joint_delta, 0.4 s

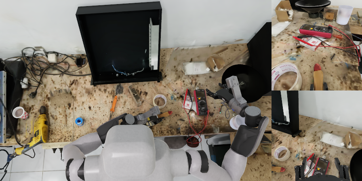R joints -24 40 57 -118 12 56 70, 363 -433 283, 75 29 -59, 35 -94 -1, 70. L joints -19 22 69 -98 -19 28 -11, 293 -170 29, 23 -80 -56, -96 -26 -1, 26. Camera -15 -11 1312, 36 -1 -93, -6 -100 -2

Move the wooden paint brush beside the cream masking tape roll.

L510484505540513471494514
